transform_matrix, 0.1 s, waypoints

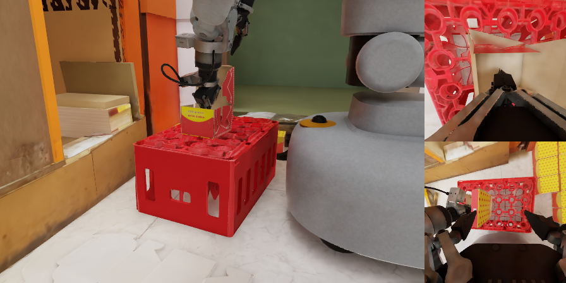R 387 -85 438, 34 10 -94, -15 -98 -16, 92. L 413 40 238, 13 -24 -96, -25 -95 20, 0. Camera 147 835 447, 28 -91 -30, -96 -29 0
right matrix: 0.929 -0.148 0.339 0.387 -0.191 -0.977 0.099 -0.085 0.316 -0.157 -0.936 0.438; gripper: 0.092
left matrix: 0.961 -0.247 0.126 0.413 -0.212 -0.947 -0.241 0.040 0.179 0.205 -0.962 0.238; gripper: 0.000

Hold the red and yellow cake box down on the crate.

right matrix: 0.930 -0.150 0.335 0.391 -0.193 -0.976 0.100 -0.073 0.312 -0.157 -0.937 0.434
left matrix: 0.962 -0.244 0.125 0.412 -0.210 -0.949 -0.237 0.038 0.176 0.202 -0.963 0.226
